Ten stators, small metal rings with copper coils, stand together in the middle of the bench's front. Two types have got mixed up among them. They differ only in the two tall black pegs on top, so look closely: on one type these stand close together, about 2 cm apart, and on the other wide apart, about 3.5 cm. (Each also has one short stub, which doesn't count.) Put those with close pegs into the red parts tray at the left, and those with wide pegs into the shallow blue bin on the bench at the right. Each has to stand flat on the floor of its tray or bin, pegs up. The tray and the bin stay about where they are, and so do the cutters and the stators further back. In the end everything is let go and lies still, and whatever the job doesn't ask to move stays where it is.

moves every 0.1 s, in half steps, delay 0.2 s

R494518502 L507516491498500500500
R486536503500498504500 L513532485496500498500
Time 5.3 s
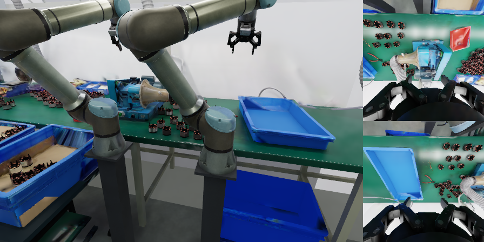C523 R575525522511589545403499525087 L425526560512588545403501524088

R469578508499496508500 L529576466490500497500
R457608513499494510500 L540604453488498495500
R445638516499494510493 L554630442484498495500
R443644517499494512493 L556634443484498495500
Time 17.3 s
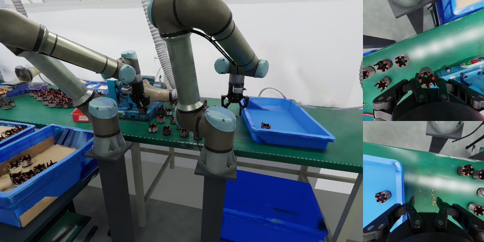C523 R566603515500600501401500511067 L440603535512598517416500555049

R347514496 L354486534500476500490
R347514498 L356488533500476500490
R347512498 L357488539500474500490
R347514498 L359490545500474500490
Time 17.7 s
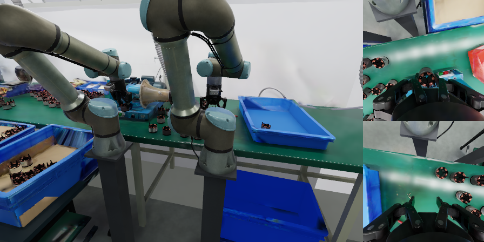C523 R537605515500600501401499511067 L413601541509598519409500541049

R349512498 L360492555500476500490
R347514498 L362494559500476500490
R349512498 L367498569500476500490
R347514498 L371502574500474500490
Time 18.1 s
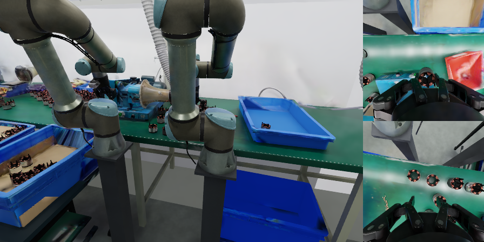C523 R509608515499600500401499511067 L387599550506598520403500526049

R350512500 L378506582500474500490
R349514498 L380506584500474500490
R369510498 L400508578500480500490
R387510497 L415508569500482500490
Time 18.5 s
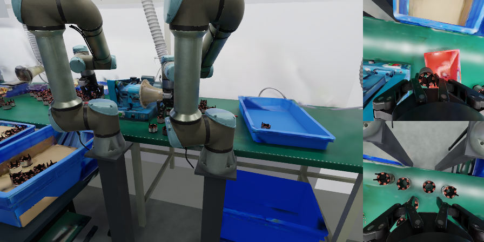C523 R481610515499600500401499511067 L364599564502598521400500509049

R428506500 L445508546500488500490
R452506498 L462504533500492500490
R480504500 L485502513
R490502499 L492502507
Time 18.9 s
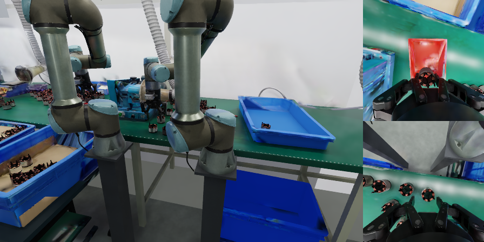C523 R462611514500600500401499511067 L350600575500598521400501499049

hold
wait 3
R500514500 L500516502
R500528500 L500530502
R500552500 L500560502498502500490
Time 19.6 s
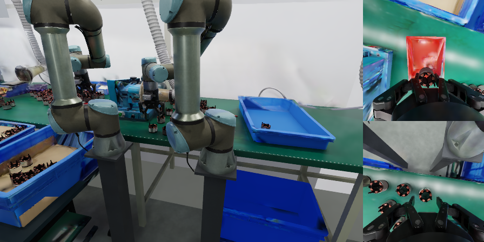C523 R460612514500600500401500511067 L348601577500598521400500498049

R500564498 L500580502
R500558498 L500586502
R500540498 L500574500
R502518498500500500484 L500552500
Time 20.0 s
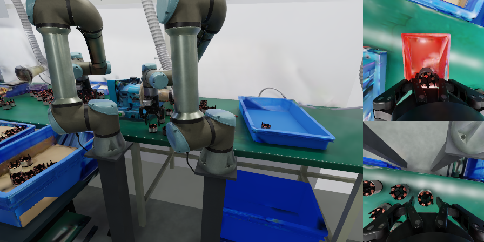C523 R460621515500600500401500511067 L348611577500598521400500499049

R502508498498500500484 L500538498
R502500498498500500470 L500520498500500500514
R500498500500500500485 L502510498500500500506
R500482500500500500486 L500502500500500500506
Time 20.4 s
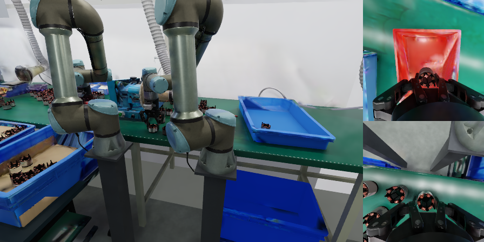C523 R460624514500600500401500511052 L348621577500598521400500499049

R500466500500500500489 L502500498
R500438500500500500489 L500482500
R500422500500500500489 L502466500
R500430502 L500434502
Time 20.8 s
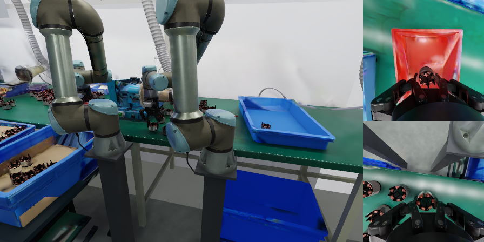C523 R460620514500600500401500511049 L348621577500598521400500499055

R500452500 L500418500
R500480500 L500426500
R500488500 L500450500
R500498500 L500478500
